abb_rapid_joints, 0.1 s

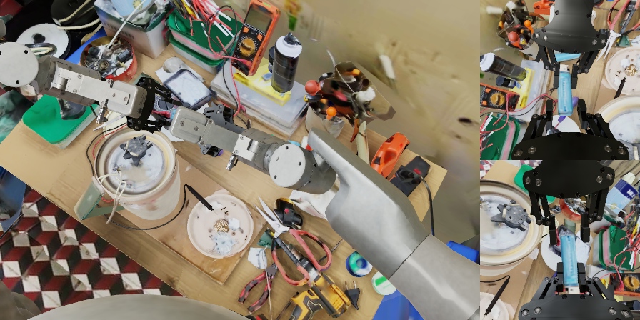R joints 75 4 -94 -80 38 16 17, 402 279 271, 14 85 -50, 87 14 47, 17. L joints -94 102 104 -110 -33 -7 -50, 381 326 291, 48 -60 -64, -87 -22 -45, 31. Camera 126 11 937, 35 23 -91, 55 -84 0
T_ROB_R: MoveAbsJ [74.9,4.3,-93.6,-79.7,38.1,16.1,17.1], vmax, fine, tool0;
T_ROB_R: g_MoveTo 17.5;
T_ROB_L: MoveAbsJ [-93.6,102.4,104.1,-109.5,-33.2,-6.9,-49.7], vmax, fine, tool0;
T_ROB_L: g_MoveTo 31.3;

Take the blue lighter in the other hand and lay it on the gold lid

T_ROB_R: MoveAbsJ [75.6,4.1,-93.1,-80.3,38.7,16.9,17.6], vmax, fine, tool0;
T_ROB_R: g_MoveTo 4.1;
T_ROB_L: g_MoveTo 32.2;
